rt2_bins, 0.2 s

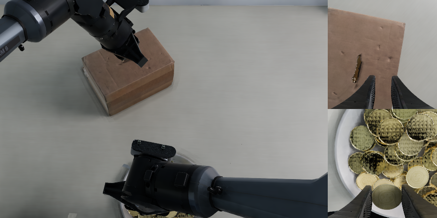R 104 25 67, 5 4 -100, -13 -99 -5, 32. L 398 75 179, 25 -31 -92, -73 -68 3, 17. Camera 4 -8 663, 47 2 -88, 3 -100 0

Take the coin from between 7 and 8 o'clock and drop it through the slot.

0 133 119 137 139 138 114 178 109 122 136 125 125 149 209
